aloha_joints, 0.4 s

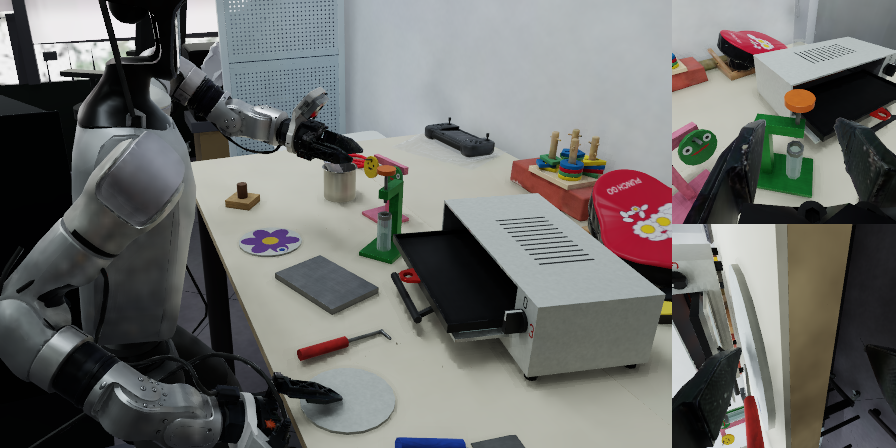R joints 39 -1 -22 -13 95 34 10, 158 -228 -26, 93 1 -37, -37 0 -93, 83. L joints -83 95 -110 -12 -91 -28 -21, 343 162 176, 72 -68 -18, -68 -73 2, 49. Camera -17 -776 510, 30 85 -42, 94 -33 0
[-1.457, 1.666, -1.911, -0.214, -1.589, -0.487, -0.373, 0.59, 0.682, -0.011, -0.384, -0.230, 1.662, 0.597, 0.175, 1.00]

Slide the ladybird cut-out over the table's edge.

[-1.457, 1.666, -1.911, -0.214, -1.589, -0.487, -0.373, 0.60, 0.666, 0.025, -0.410, -0.210, 1.612, 0.635, 0.177, 1.00]
